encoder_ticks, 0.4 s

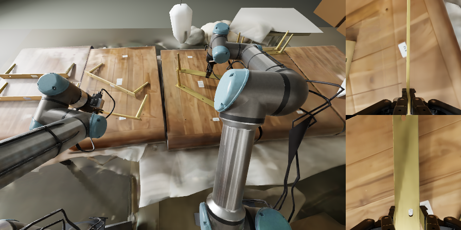R joints 80 -44 61 -113 -91 -81, 818 -344 209, 9 -4 -100, -94 33 -10, 41. L joints 73 -82 124 -150 -90 -90, 547 295 234, 31 -9 -95, -91 27 -32, 6. Camera 79 -8 878, 54 -9 -84, -10 -99 4
2954,1552,2742,759,1009,1128,41,2882,1111,3455,343,1026,1026,6

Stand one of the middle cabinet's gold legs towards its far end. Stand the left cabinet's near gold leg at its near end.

2955,1553,2732,756,1012,1113,31,2874,1102,3464,319,1031,1008,0
